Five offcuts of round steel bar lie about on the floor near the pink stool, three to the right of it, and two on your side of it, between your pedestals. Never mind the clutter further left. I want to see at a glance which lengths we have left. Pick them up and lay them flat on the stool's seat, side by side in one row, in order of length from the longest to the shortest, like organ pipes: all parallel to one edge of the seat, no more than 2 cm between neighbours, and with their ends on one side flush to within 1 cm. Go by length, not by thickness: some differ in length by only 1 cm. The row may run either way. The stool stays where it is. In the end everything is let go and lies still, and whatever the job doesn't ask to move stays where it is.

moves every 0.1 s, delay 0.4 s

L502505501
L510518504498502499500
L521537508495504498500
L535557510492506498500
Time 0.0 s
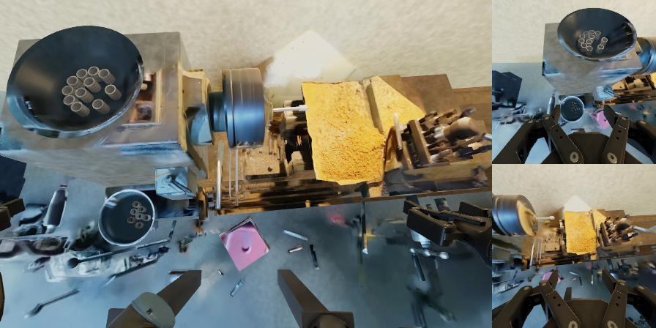C574 R579595259503589545600497498088 L394590260499586550600501499088

L547573507491506499500
L559586501490507500500
L567593491489508501500
L571597479489509503500
L571596466490509504500
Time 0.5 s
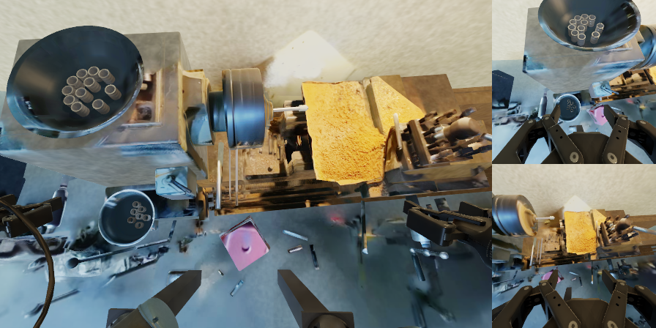C574 R579595259503589545600497498088 L405609263504590543600499493088

L566591454491509506500
L557582446493509506500
L545571444495508507500
L532557448497506506500
L521542457498505505500
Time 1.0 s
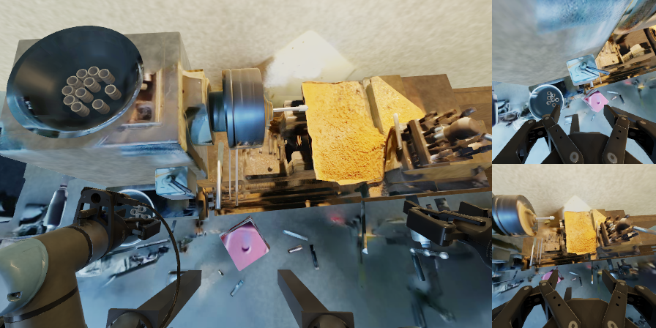C574 R579595259503589545600497498088 L436652253504596527598501480088

L511525472499503503500
L505511488
L501502498
hold
hold
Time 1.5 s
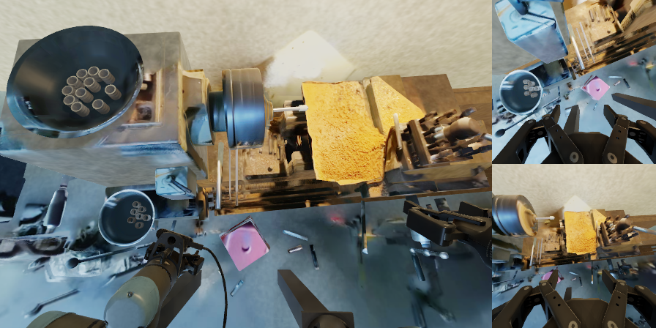C574 R579595259503589545600497498088 L451677231498598521595508470088

hold
L501501501
L504503503499501500500
L508507506
L513511509499502500500
L517516511499503499500
L520521512498504499500
L524527512497504499500
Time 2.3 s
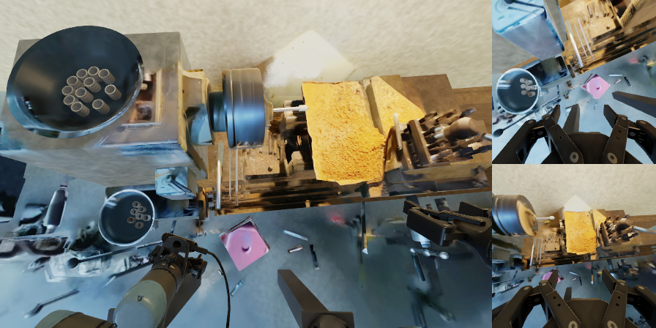C574 R579595259503589545600497498088 L452679231498598520595508469088

L528533512497504500500
L532539510497505500500
L534546507497505500500
L534553503496505499500
L534559498496505499500
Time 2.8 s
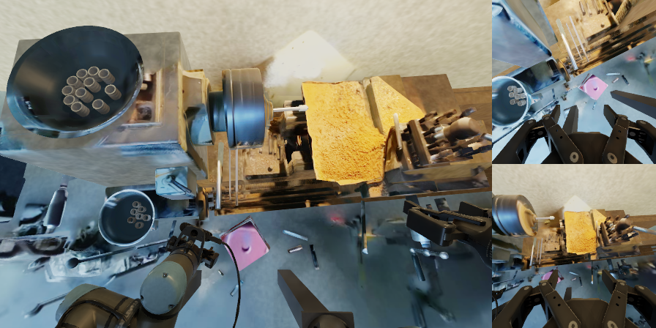C574 R579595259503589545600497498088 L462689237500598517593506464088

L534564492496506500500
L533568485496506501500
L529571478496506501500
L524573472496506500500
L519573466497506500500
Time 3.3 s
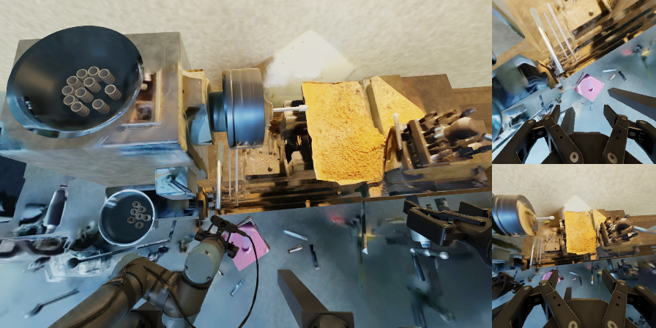C574 R579595259503589545600497498088 L477713238502599512590504456088

L514572462497505500500
L509569457497505501500
L504565456496505501500
L499560455497505501500
L495554457497504501500
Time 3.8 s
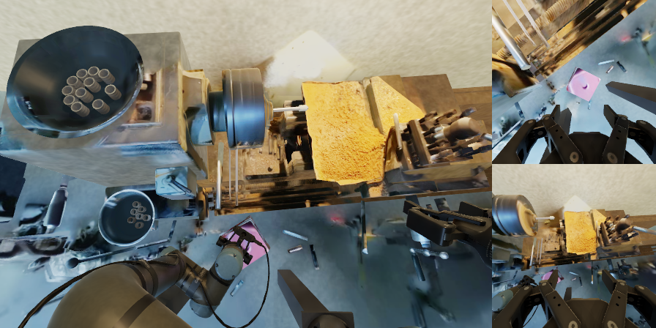C574 R579595259503589545600497498088 L488746226502600506585502448088

L492546459498503501500
L491539464498503501500
L491531470498502501500
L493523478
L495513486499501500500
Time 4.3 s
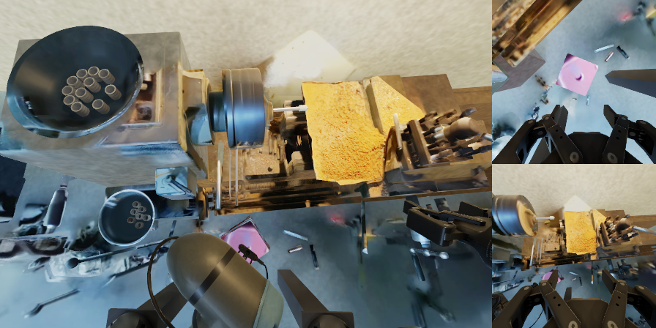C574 R579595259503589545600497498088 L488771208501600502582501442088

L498505493
L499501498
hold
hold
hold
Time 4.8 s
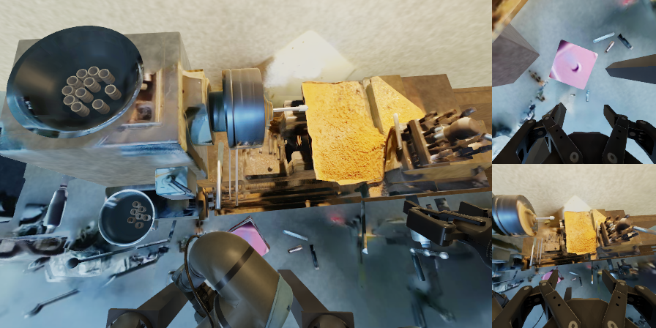C574 R579595259503589545600497498088 L485782197500600500580500440088

L502508497
L507530491
L512559481500501500500
L512585470
L507600459500502501500
L498604452
L489596451500502501500
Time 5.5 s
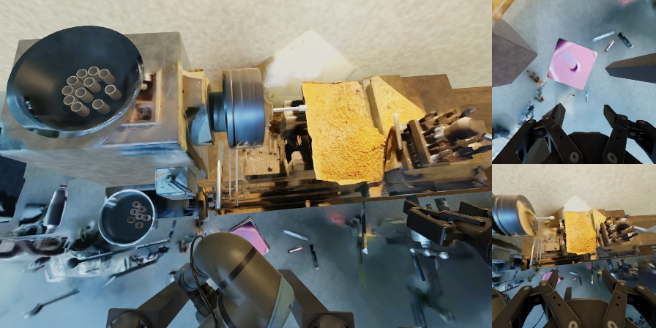C574 R579595259503589545600497498088 L487792195500600500580500440088

L484577457
L487549471
L493522486
L498505497
hold
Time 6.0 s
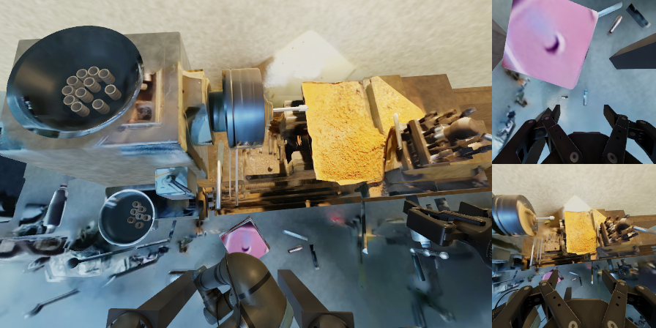C574 R579595259503589545600497498088 L486836175499600500578501437088

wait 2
L501505498500501500500
L502518494
L504536488
L504553482
L503564476500501500500
L501571472
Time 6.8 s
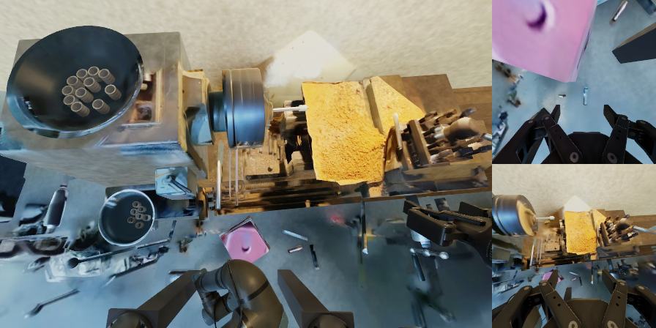C574 R579595259503589545600497498088 L485843171499600500578501437088

L497573469500502500500
L494572468
L490566468
L488557470
L487546474500501499500
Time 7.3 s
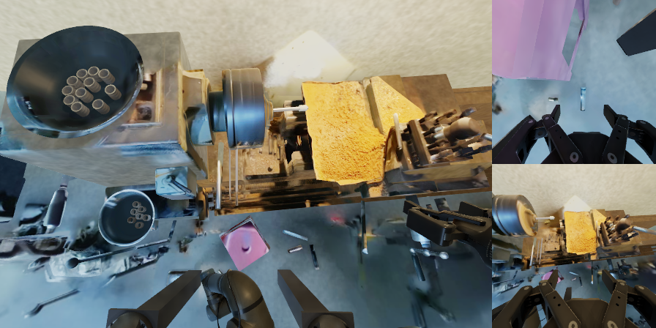C574 R579595259503589545600497498088 L486872160499600500577501436088

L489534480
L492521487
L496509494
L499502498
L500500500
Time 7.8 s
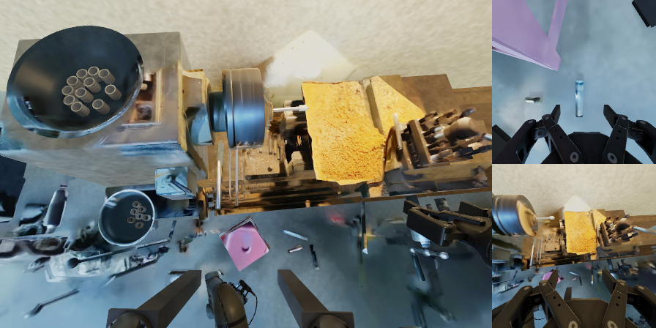C574 R579595259503589545600497498088 L481897148500600500576500435088

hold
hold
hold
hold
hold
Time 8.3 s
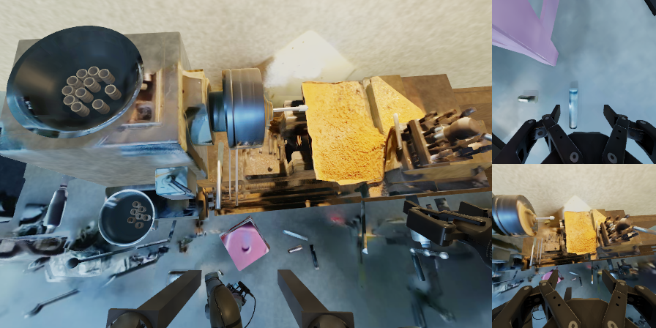C574 R579595259503589545600497498088 L480899146500600500576500435088

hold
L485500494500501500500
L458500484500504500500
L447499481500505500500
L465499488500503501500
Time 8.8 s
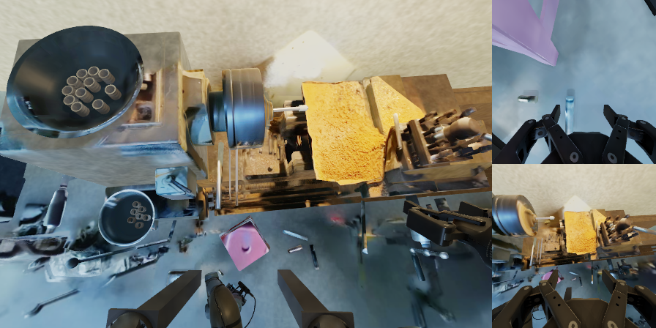C574 R579595259503589545600497498088 L480899146500600500576500435088

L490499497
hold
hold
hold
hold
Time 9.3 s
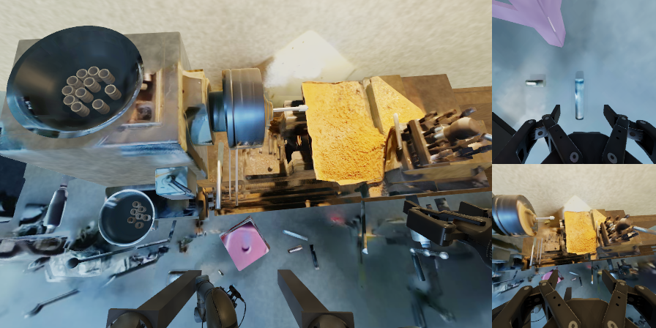C574 R579595259503589545600497498088 L466899141499600500573500432088

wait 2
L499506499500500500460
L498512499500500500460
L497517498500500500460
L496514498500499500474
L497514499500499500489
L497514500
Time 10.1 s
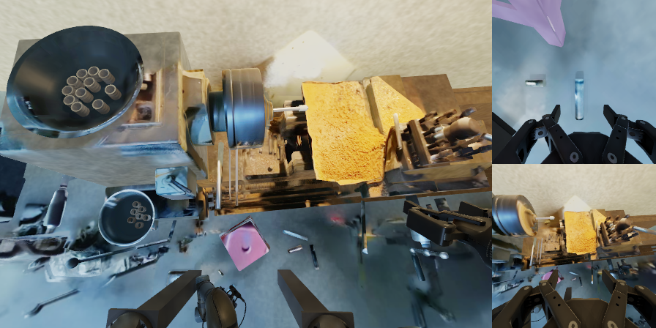C574 R579595259503589545600497498088 L466900141500600500573500432071

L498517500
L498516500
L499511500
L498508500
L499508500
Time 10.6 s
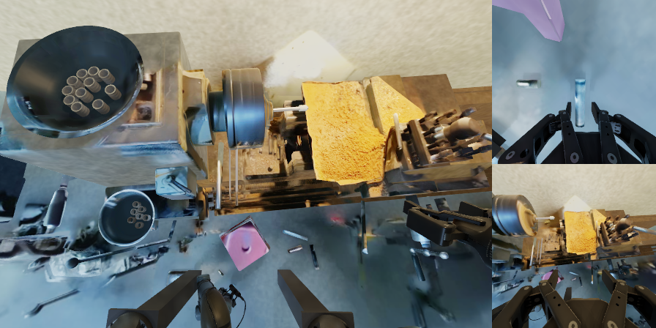C574 R579595259503589545600497498088 L466907141500600500574500432045

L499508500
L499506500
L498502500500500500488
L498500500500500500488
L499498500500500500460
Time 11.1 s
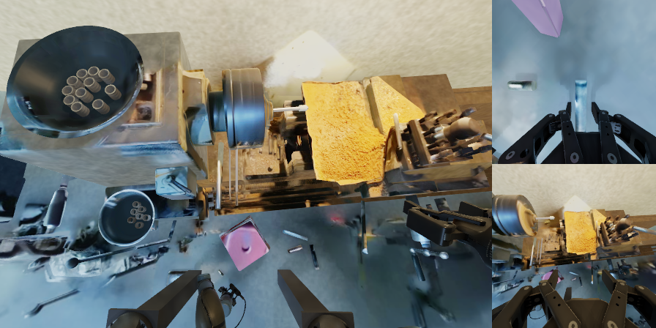C574 R579595259503589545600497498088 L466912141500600500574500432045

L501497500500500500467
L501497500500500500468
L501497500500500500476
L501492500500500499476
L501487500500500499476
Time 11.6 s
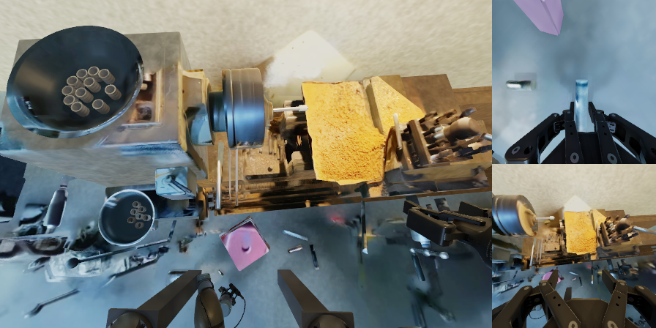C574 R579595259503589545600497498088 L465912141500600500574500432024

L501483500
L501483500
L501483500
L501489500
L502495500
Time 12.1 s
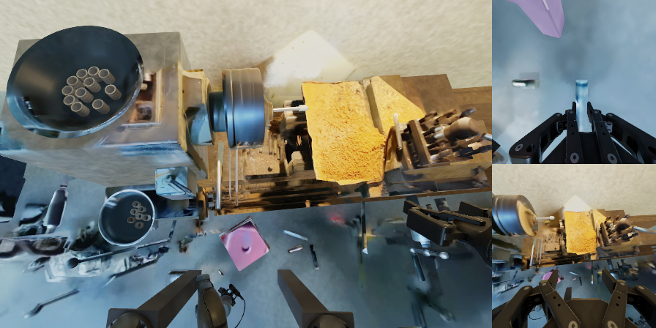C574 R579595259503589545600497498088 L465908141500600500574500432024

hold
hold
hold
hold
L502498501500501500490
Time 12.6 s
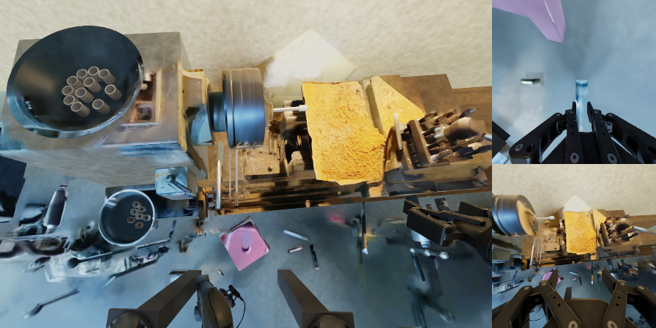C574 R579595259503589545600497498088 L465903141500600500573500432024

L506493504500504500490
L511486507500507500490
L517478512500510500490
L521470515500513500490
L525463519500516500490
L526456522500519500490
L526450525500520500490
L524444527500521500490
L521440527501522500490
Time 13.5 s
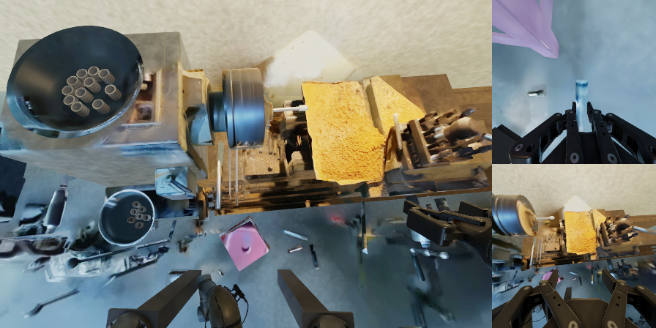C574 R579595259503589545600497498088 L473892146500600500561500420024

L518437528501522500490
L514435527501522500490
L511435527500521500490
L507438524500520501490
L504443522500518501490
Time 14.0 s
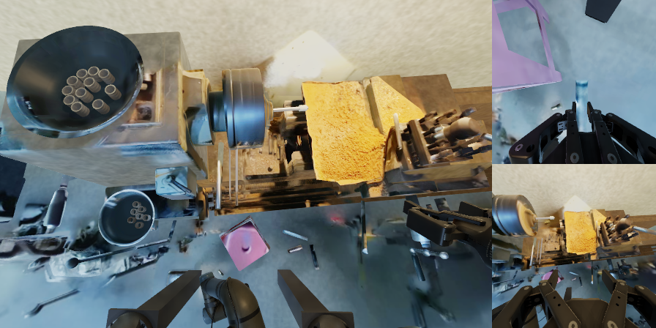C574 R579595259503589545600497498088 L482869156500600500534500406024

L502449518500515501490
L500457515500513500490
L500468511500510500490
L499480507500506500490
L500491503
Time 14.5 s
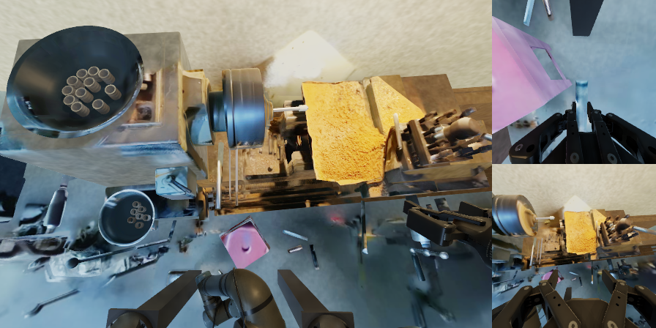C574 R579595259503589545600497498088 L486839168499600500500500400024

L500498501
hold
hold
hold
L501500502
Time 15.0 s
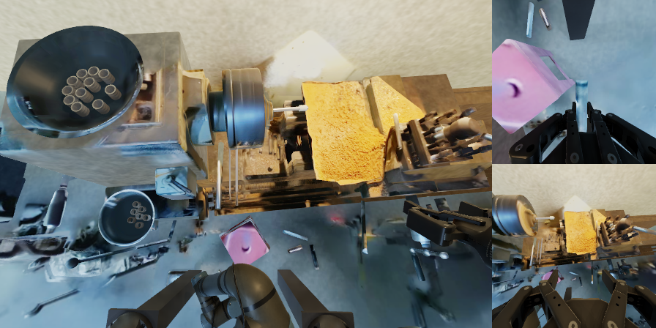C574 R579595259503589545600497498088 L486830170499600500491500400024

L503500505500503500490
L506500510500507500490
L510500516500511500490
L513500521500514500490
L515500526500516499490
L516499530499519499490
L516499533499520500490
L516498536499522500490
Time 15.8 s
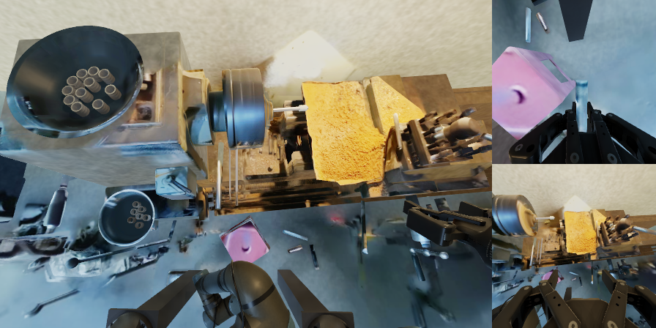C574 R579595259503589545600497498088 L489830175499600500479500402024

L515498538500522499490
L514497540500522499490
L513497539500522500490
L511496539500521500490
L509496538500520500490
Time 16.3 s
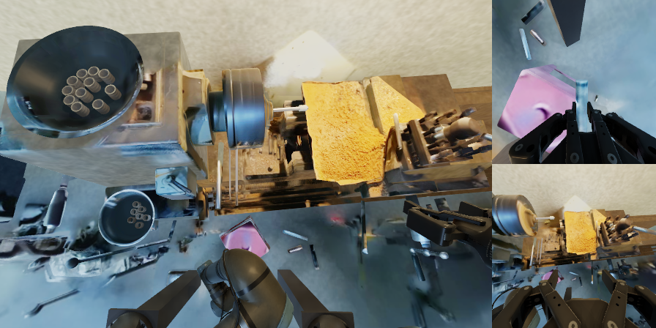C574 R579595259503589545600497498088 L495830188499600499452499412024

L507496535500518499490
L507496531500516499490
L505497526500513499490
L504497520501509500490
L501498512501506500490
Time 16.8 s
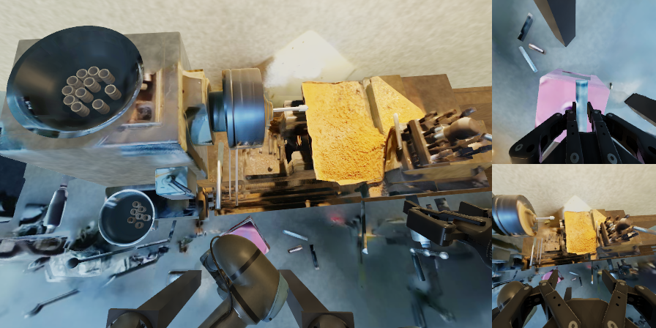C574 R579595259503589545600497498088 L500828207499600499423499436024

L501499506
L500500503
hold
hold
hold
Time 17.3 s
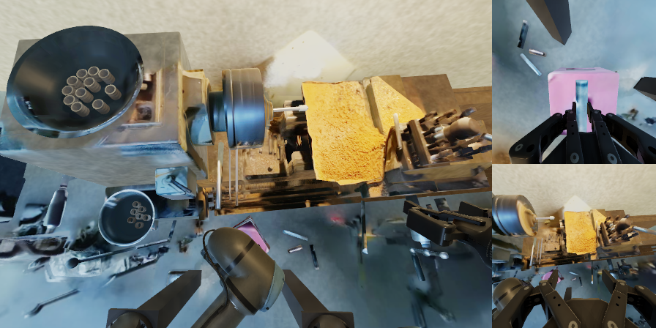C574 R579595259503589545600497498088 L501827215500600500415500447024

L499506500
L499511499
L498516499
L498512499
L498513499
L499514499
L499518499
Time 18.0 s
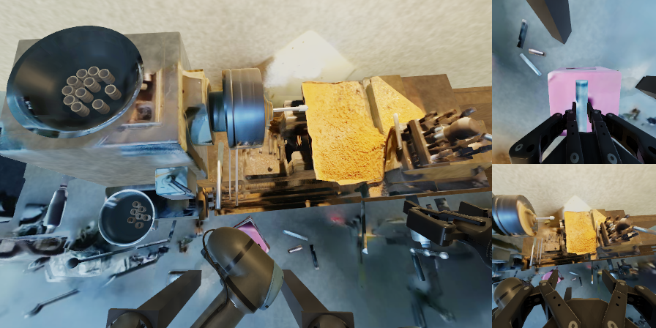C574 R579595259503589545600497498088 L501830215500600501415500447024

L499515499
L498512499
L498509499
L499507499
L499505499
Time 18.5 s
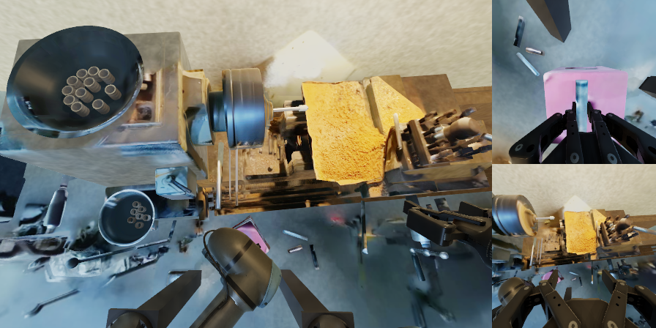C574 R579595259503589545600497498088 L501836215500600501415500447024

L499503499
L499502498
L499501499499500500530
L499501499499500500530
L499500499499500500530
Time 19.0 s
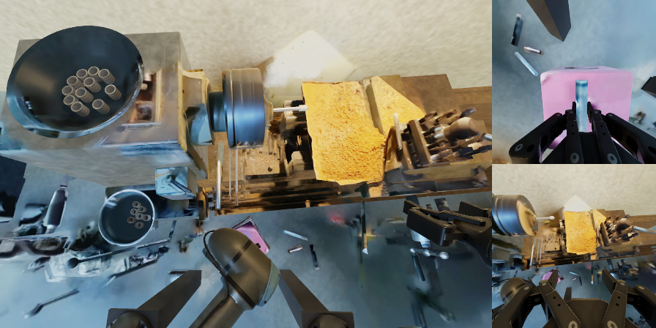C574 R579595259503589545600497498088 L501839215500600501415500447024

L500500499500500500521
L500494499500500500509
L500489500
L500484499
L500484500
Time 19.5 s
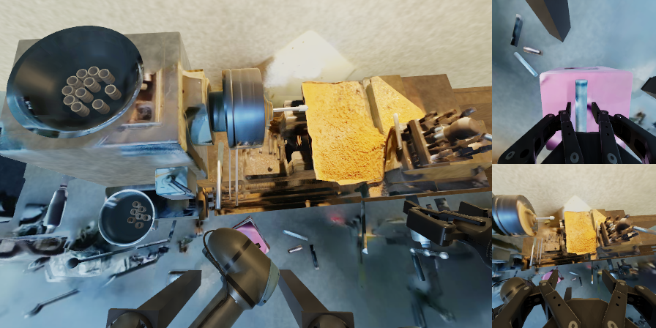C574 R579595259503589545600497498088 L501839215500600500415500447055

L500483500
L501484500
L501484500
L500484500
L500483500
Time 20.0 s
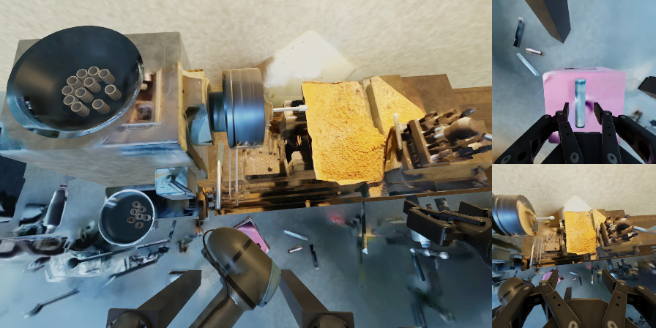C574 R579595259503589545600497498088 L501833215500600500415500447054

L500485500
L501491500
L500497500
hold
hold
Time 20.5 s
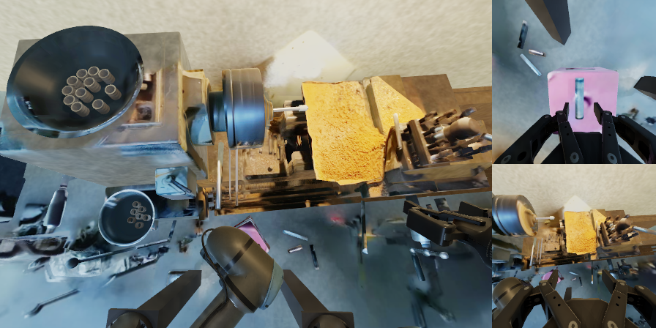C574 R579595259503589545600497498088 L501826215500600500415500447054

L491505486501499502500
L467516455504496506500
L433525420507492509500
L408524406510490511500
L405514417511491509500
L429505446509494506500
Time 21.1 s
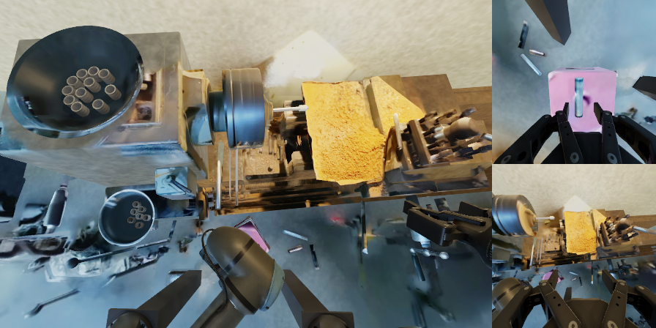C574 R579595259503589545600497498088 L499826213499600501416500446054

L465501476504497503500
L491501494
L499501499
hold
hold
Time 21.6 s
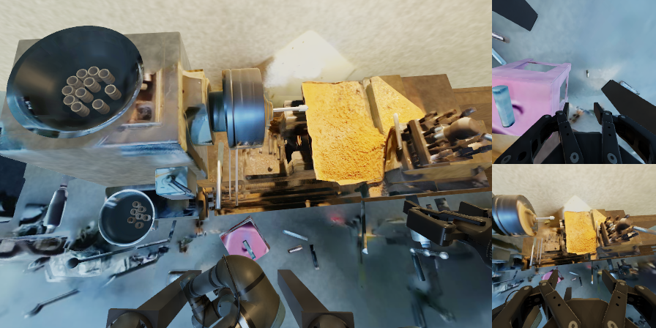C574 R579595259503589545600497498088 L464833179485598515423498436054

L499504499
L498515498
L496532496501499502500
L494548494501497503500
L492559492502496504500
L490567490502496504500
L487570489503496505500
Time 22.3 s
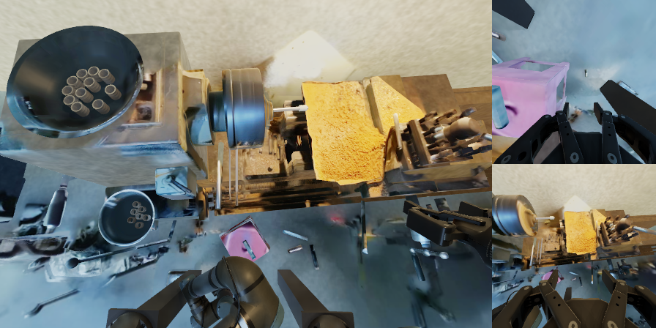C574 R579595259503589545600497498088 L464836179485598514424497436054

L485571489504496505500
L483569489504496505500
L482564489504496505500
L481557490504496504500
L482548491505497504500
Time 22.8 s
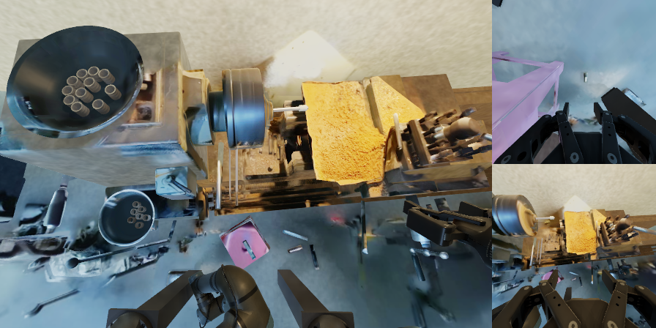C574 R579595259503589545600497498088 L460868175477596517428495430054

L484538493504498503500
L487528494503499503500
L491517496
L495508498
L497502499
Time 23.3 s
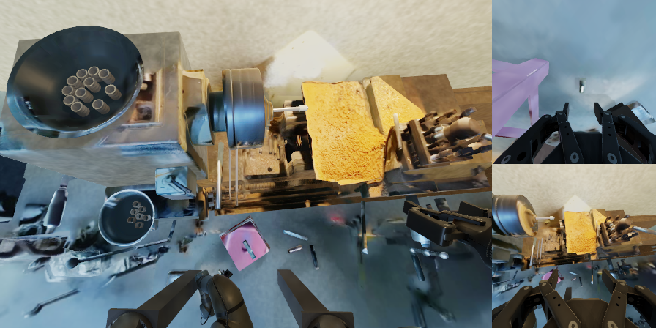C574 R579595259503589545600497498088 L454891171470593522432496427054

L498500499
L498500499
L498500500
hold
hold
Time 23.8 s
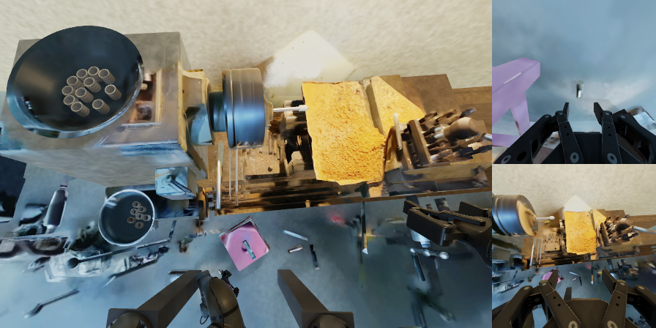C574 R579595259503589545600497498088 L451897170469592523433496426054

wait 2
L499506499500500500487
L500512498500501500487
L501517498500502500487
L500515498
L500514498
L499515499
L499516499
L499516499
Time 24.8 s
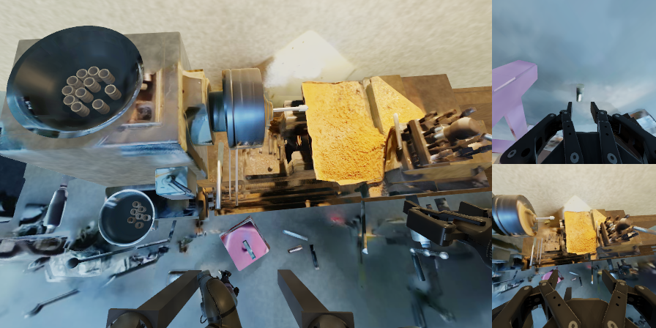C574 R579595259503589545600497498088 L451902170469592524432496427041

L499510499
L499508499
L499508499
L500508500
L499506500
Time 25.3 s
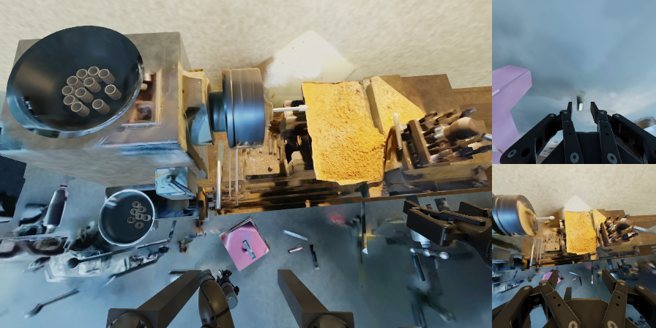C574 R579595259503589545600497498088 L452909170469592524432496427041

L499502499500501500487
L499500499500500500487
L500498499500500500460
L500497500500500500471
L501496501500500500473
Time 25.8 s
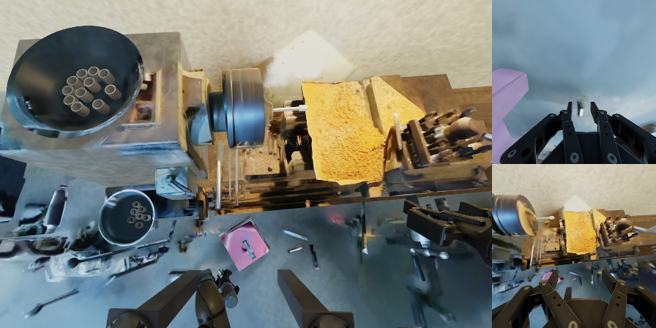C574 R579595259503589545600497498088 L451911170469592524431496427041

L501496500500500500480
L502491501500500500480
L502487500500500500480
L501483500
L502484501
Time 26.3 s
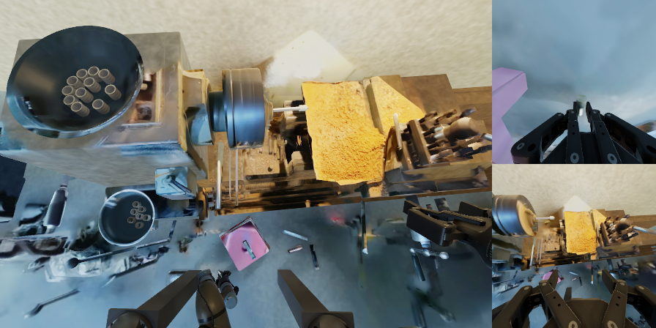C574 R579595259503589545600497498088 L451910169469592524431496427020

L502484500
L502489500
L502494500
hold
hold
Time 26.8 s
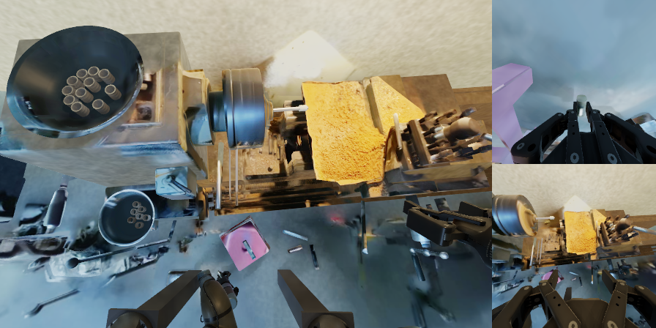C574 R579595259503589545600497498088 L451904169469592524431496427020

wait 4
L501498500
L504492501
L509483503501501500490
L514472504501502499490
L517462504501503499490
L519453504501503499490
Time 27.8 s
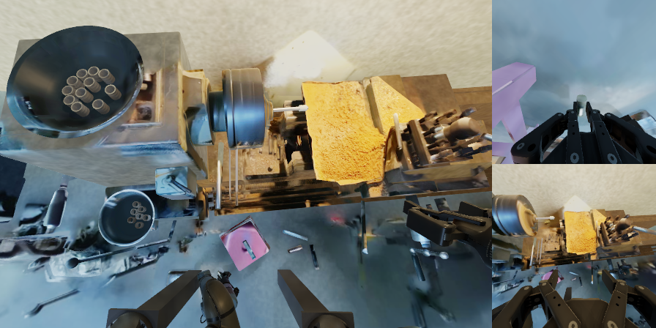C574 R579595259503589545600497498088 L452901170469592524431496427020

L521445504502504500490
L520437503502504500490
L518431502502504500490
L515426501501504499490
L513423500501504499490
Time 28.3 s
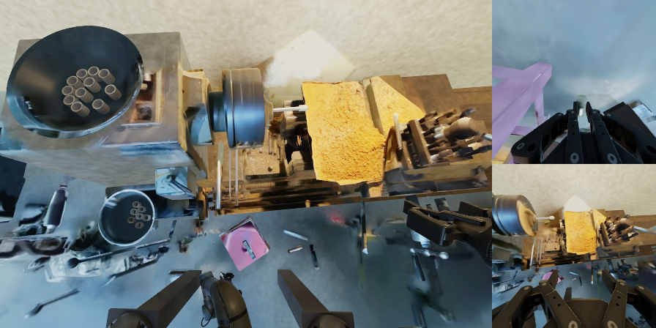C574 R579595259503589545600497498088 L458886171471592526429497430020

L509422499501504499490
L506424498502503500490
L502429498502503500490
L501436498501503499490
L499447498
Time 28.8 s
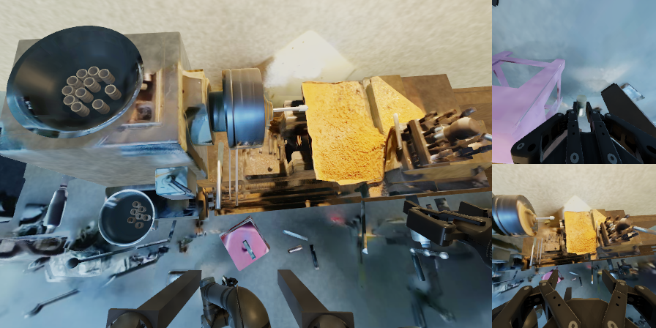C574 R579595259503589545600497498088 L465849171473591530424499435020

L499460498501502499490
L499476498
L499489500
L500497501
hold
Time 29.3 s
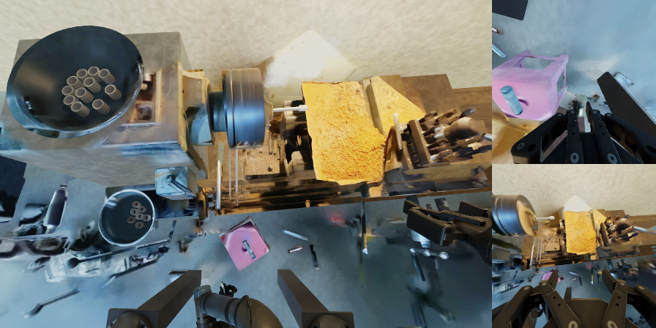C574 R579595259503589545600497498088 L466823170475591533422501438020

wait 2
L508503505
L530512516499501501490
L560523534498503501490
L586527554497504501490
L600522572497505501490
